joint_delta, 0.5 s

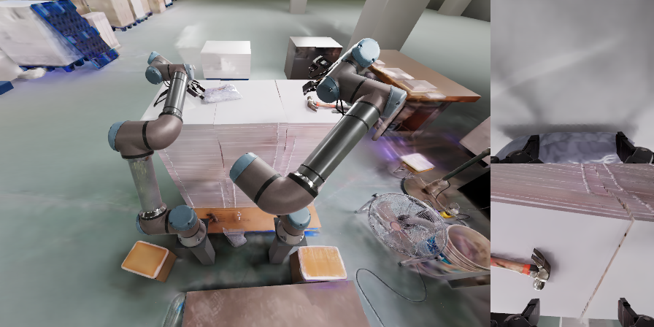R joints 40 -116 86 -86 -55 -48, 437 -347 186, 69 9 -72, -13 99 -1, 88. L joints 91 -64 51 -80 -139 87, 679 222 52, 4 -76 -65, 100 6 0, 88. Camera -340 -4 567, 66 -2 -75, -2 -100 1

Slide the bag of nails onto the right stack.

L464502503474503468500
